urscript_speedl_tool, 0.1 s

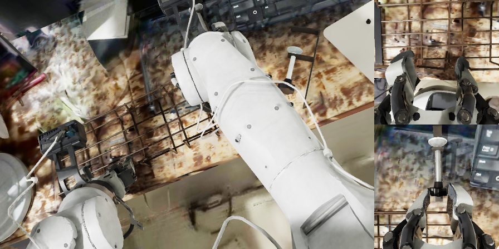R -225 809 502, -23 73 64, 95 4 30, 27. L -404 808 279, -21 76 61, 95 0 32, 59. Camera 853, -29 88 38, 95 31 0

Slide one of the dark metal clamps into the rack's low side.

speedl(in_tool([-0.044, -0.016, -0.067, -0.01, 0.02, -0.02]), a=5) # right
rq_move(255) # right
speedl(in_tool([0.000, 0.000, 0.000, 0.00, 0.00, 0.00]), a=5) # left
rq_move(217) # left
